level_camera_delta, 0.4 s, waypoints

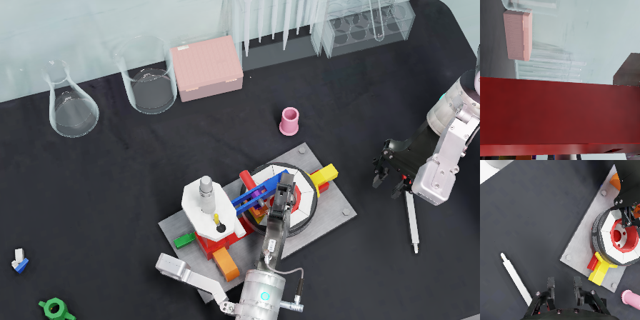R 227 977 433, -41 88 -25, -86 -28 43, 26. L 70 963 421, 24 -11 96, -13 -99 -8, 27. Camera 1089, 0 90 44, 100 0 0

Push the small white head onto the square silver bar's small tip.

R539530501531463468499 L481466459499501502499
